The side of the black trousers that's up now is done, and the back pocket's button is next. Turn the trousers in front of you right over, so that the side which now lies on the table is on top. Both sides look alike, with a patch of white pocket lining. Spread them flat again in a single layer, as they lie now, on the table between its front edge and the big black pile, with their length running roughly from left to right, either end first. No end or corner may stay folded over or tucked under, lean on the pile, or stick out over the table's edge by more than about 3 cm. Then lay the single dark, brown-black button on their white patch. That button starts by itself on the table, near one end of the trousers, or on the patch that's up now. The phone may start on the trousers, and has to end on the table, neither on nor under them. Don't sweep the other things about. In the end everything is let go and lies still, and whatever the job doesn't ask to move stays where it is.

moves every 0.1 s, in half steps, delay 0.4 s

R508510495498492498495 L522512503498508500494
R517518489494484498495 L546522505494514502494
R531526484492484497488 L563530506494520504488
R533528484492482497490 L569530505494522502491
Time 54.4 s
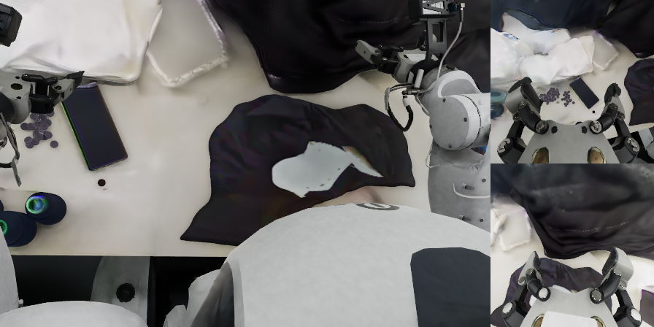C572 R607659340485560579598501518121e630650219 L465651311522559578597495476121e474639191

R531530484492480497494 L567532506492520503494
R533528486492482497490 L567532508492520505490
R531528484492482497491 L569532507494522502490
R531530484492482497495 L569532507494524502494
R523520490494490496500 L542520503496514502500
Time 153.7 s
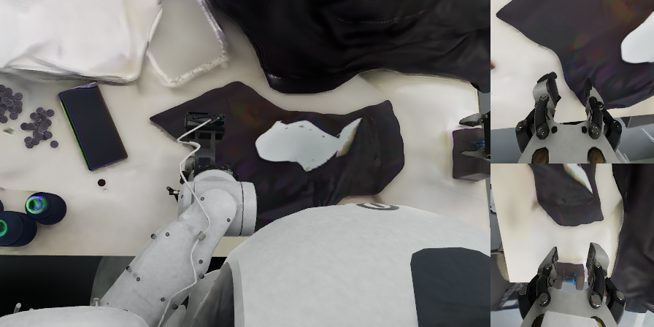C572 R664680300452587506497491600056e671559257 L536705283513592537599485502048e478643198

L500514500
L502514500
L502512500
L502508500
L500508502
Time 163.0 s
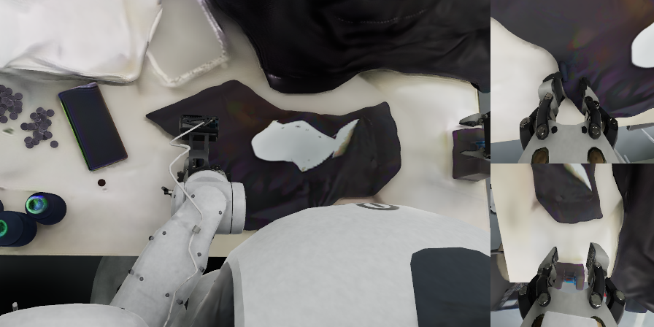C572 R664680300452587506497491600056e671559257 L535712284514592537599484502030e483642195

hold
hold
hold
L500490502
L500478502
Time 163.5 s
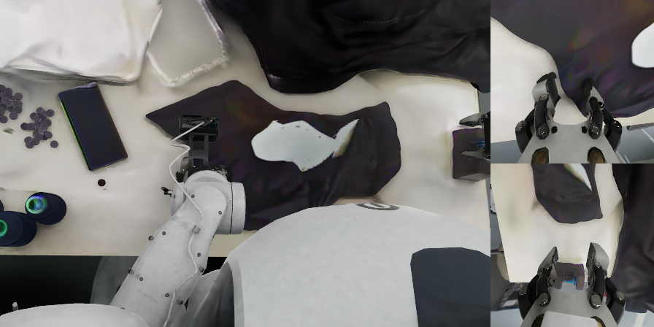C572 R664680300452587506497491600056e671559257 L535712284514592537599484502049e483642195

L496464504
L494456502
L474462500496498502500
L454472495490494503500
L434486496488490503494
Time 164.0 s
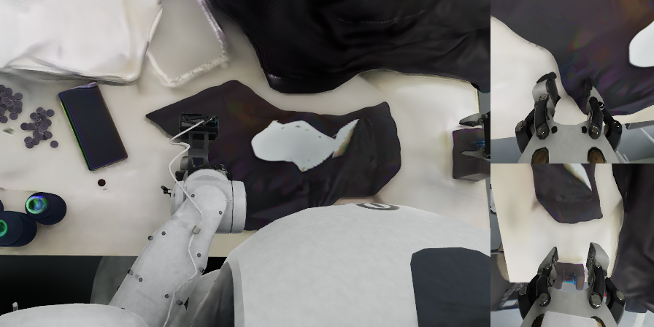C572 R664680300452587506497491600056e671559257 L534708284514592537599484502049e482642195

L427496495486490503494
L433502494486490503495
L433500494486490503494
L429500495486490503495
L430502497486492505500
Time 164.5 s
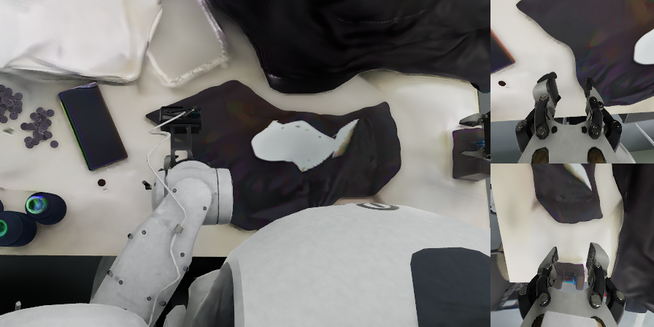C572 R664680300452587506497491600056e671559257 L522703282511595528599486509045e478642195

L429502495486492505495
L427502495486490505495
L429502495486490505500
L460502499492494503500
L462500501494498504495
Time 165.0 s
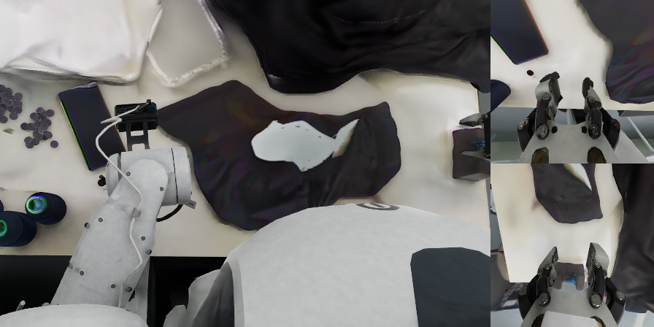C572 R664680300452587506497491600056e671559257 L505704280506599515598491518038e471641197

L470502494492496501495
L458502499494496504500
L470502498494496502500
L474500500494498502500e463484519
L480500499
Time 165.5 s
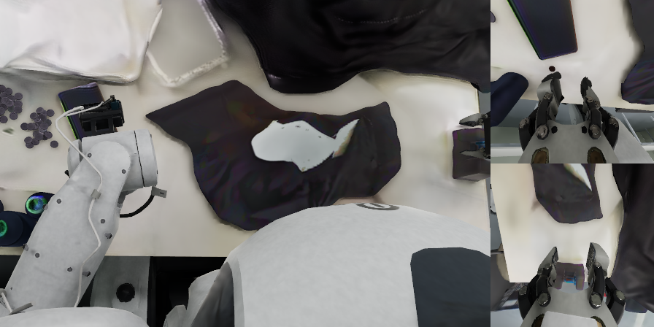C572 R664680300452587506497491600056e671559257 L493704278504600506597495525032e459638202

L486502499498498502500
L488502499
L488502499496498500500e475486514
L488502499e469484518
L484500501
